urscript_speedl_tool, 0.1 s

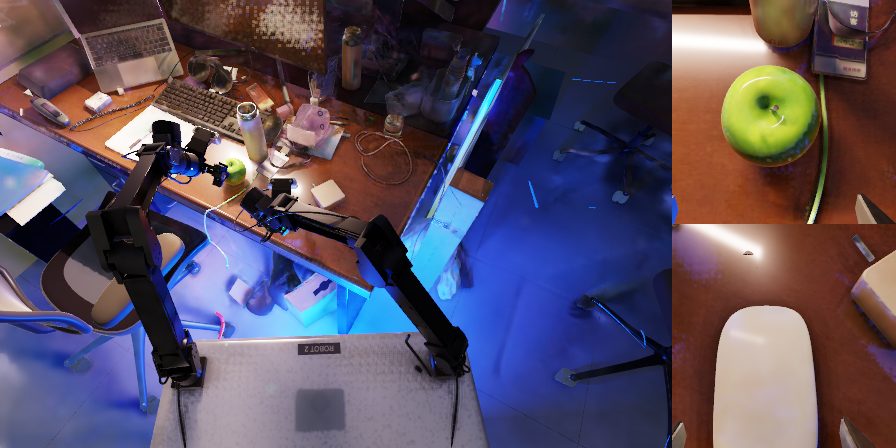R -138 844 575, 2 76 65, 100 -1 -2, 75. L -343 772 674, 28 79 55, 90 -1 -44, 87. Camera 886, 0 84 54, 100 0 0

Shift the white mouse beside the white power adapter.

speedl(in_tool([0.004, 0.002, 0.047, -0.01, 0.08, -0.01]), a=5) # right
rq_move(41) # right
speedl(in_tool([0.000, 0.000, 0.000, 0.00, 0.00, 0.00]), a=5) # left
rq_move(1) # left
